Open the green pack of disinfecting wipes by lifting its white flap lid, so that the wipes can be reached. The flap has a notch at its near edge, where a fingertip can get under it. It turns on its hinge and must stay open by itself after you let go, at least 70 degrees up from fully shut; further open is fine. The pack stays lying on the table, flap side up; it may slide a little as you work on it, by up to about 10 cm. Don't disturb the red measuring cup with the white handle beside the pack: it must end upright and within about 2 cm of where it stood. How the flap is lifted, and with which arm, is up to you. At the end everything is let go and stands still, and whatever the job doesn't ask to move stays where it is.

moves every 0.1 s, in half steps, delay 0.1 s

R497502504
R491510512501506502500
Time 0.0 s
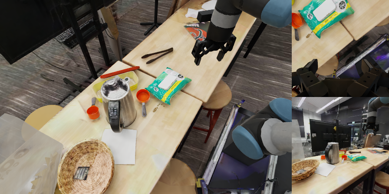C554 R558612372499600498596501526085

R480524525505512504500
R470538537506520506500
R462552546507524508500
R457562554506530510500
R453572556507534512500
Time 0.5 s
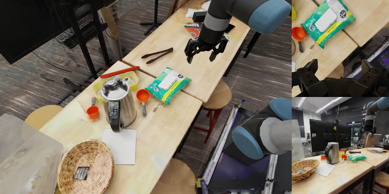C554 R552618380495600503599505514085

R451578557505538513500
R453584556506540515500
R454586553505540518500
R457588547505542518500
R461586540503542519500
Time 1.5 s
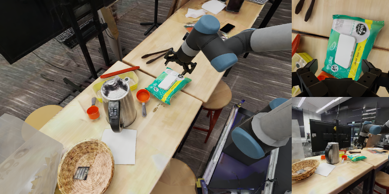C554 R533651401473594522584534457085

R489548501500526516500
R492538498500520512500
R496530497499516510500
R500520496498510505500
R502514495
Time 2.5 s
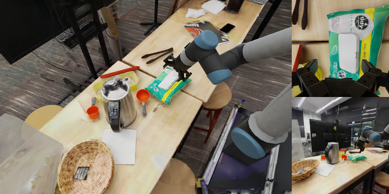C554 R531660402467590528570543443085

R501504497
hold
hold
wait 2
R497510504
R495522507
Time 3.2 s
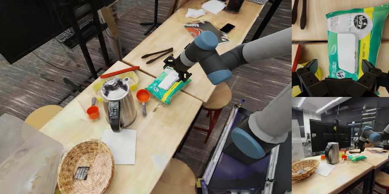C554 R531660402467590527570543442085

R494532510
R495524507500498500500
R494524506
R492524507
R491532509
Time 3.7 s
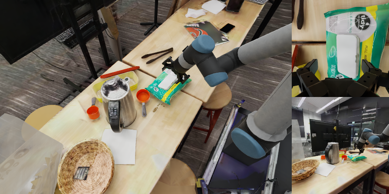C554 R530666403467590527570543443085

R493524508
R491518509
R491514509
R488510511
R487504510
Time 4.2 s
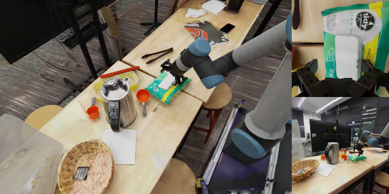C554 R528671405467590527570543443085

R485492510
R488488511
R484480513
R484476516
R483476514
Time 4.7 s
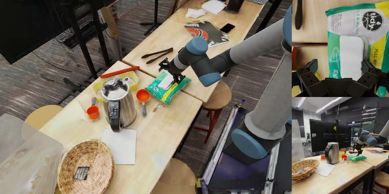C554 R526670407467591527570542443085

R482476517
R479476516
R477472520
R479476516
R480476518
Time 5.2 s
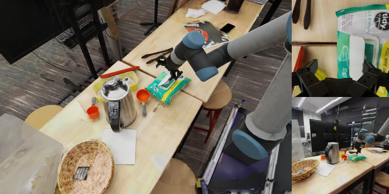C554 R522665410467591527570542443085

R480478518
R477476520
R476476518
R484484513
R494492506
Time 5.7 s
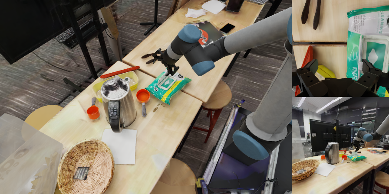C554 R517661413467590527570543443085

hold
hold
hold
hold
R500488500
R503476498
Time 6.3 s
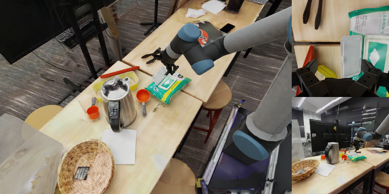C554 R517660414467590527570543443085

R505466497
R505468497
R505468497
R508468498
R508464498
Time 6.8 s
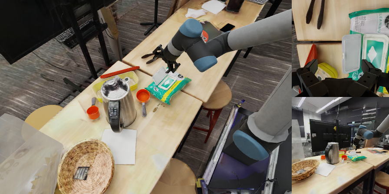C554 R518655412467591527570542443085

R508464498
R507464496
R510464497
R510466497
R510466497
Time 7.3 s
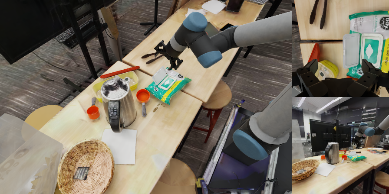C554 R520648411467591527570542443085

R509466495
R510464497
R510464497
R506476499
R503488501
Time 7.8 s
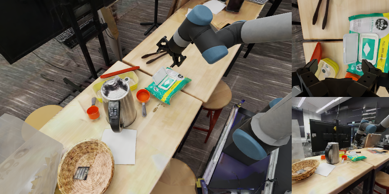C554 R522641409467591527570542443085

R500496504
R500496504
R499496503
hold
hold
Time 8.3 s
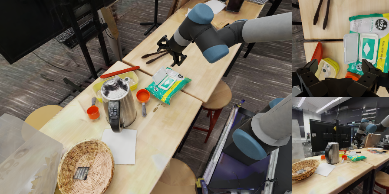C554 R522640409467590527570543443085

hold
hold
hold
hold
hold
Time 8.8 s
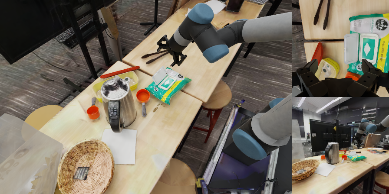C554 R522640409467590527570543443085

hold
hold
hold
hold
hold
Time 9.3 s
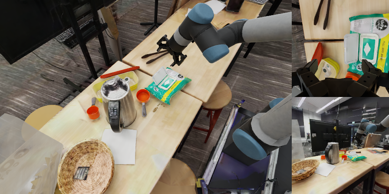C554 R522640409467590527570543443085

done
